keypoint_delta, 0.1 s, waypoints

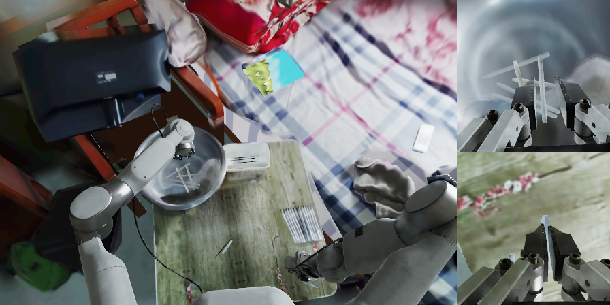R 240 1281 162, -16 98 10, 18 -7 98, 7. L -176 1207 569, -6 99 16, 94 0 33, 18. Camera 1336, 0 90 44, 100 0 0

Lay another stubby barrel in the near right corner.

R534510496503499508501500494 L500499501504501501496500498
